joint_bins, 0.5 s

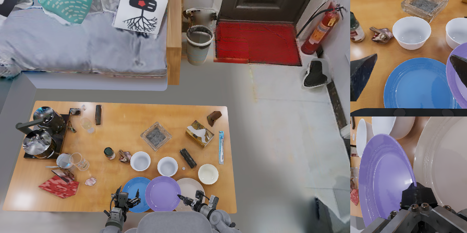R joints -85 61 6 96 73 -22 -2, 289 -40 72, 47 65 -60, -7 -64 -76, 3. L joints 112 -73 -29 -123 -8 13 -1, 304 218 196, 81 -11 -57, -15 -99 -2, 88. Camera 52 11 1510, 46 -2 -89, 1 -100 2

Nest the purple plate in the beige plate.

126 119 134 127 133 125 123 0 128 128 128 128 128 128 128 255
